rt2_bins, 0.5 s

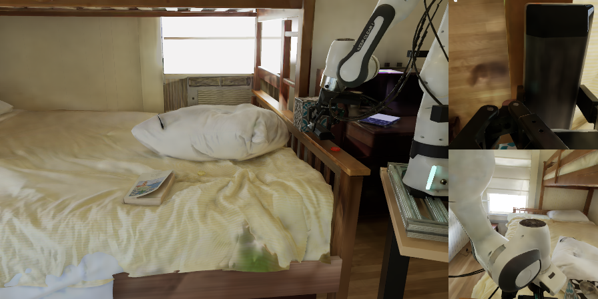R 335 -226 227, 16 -14 -98, 93 36 10, 57. Camera 313 1199 590, 26 -91 -31, -96 -28 1

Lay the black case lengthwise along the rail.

0 128 128 119 127 129 127 208
